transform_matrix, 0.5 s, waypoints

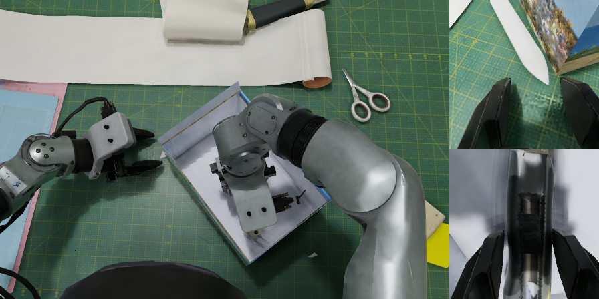R 252 -49 21, -11 -9 -99, -27 96 -5, 37. L 305 99 20, 26 -78 -57, -94 -33 1, 42. Camera 110 -22 695, 28 1 -96, 3 -100 0
right matrix: -0.958 -0.266 -0.111 0.252 -0.257 0.962 -0.087 -0.049 0.130 -0.055 -0.990 0.021; gripper: 0.037
left matrix: 0.198 -0.944 0.262 0.305 -0.534 -0.328 -0.779 0.099 0.822 0.014 -0.569 0.020; gripper: 0.042

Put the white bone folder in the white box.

right gripper: 0.024
left matrix: 0.197 -0.943 0.267 0.309 -0.537 -0.332 -0.776 0.094 0.820 0.010 -0.572 0.014; gripper: 0.043
